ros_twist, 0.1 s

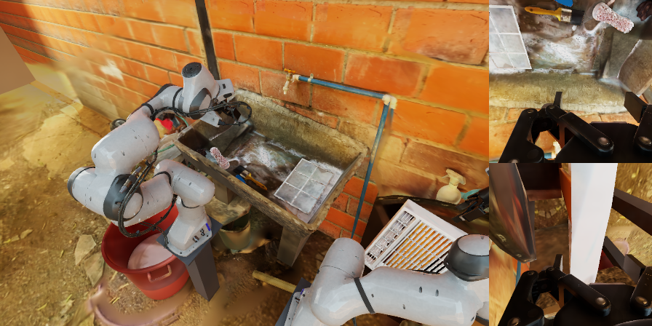R 518 -583 263, -17 34 -92, -96 13 23, 88. L 349 357 410, 50 -1 -86, 0 100 -2, 88. Camera -379 -241 1144, 55 39 -74, 58 -82 0

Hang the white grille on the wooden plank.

right_twist: {linear: {x: 0.005, y: 0.002, z: 0.000}, angular: {x: 0.00, y: 0.00, z: 0.00}}
right_gripper: {position: 0.088}
left_twist: {linear: {x: 0.000, y: 0.000, z: 0.000}, angular: {x: 0.00, y: 0.00, z: 0.00}}
left_gripper: {position: 0.089}
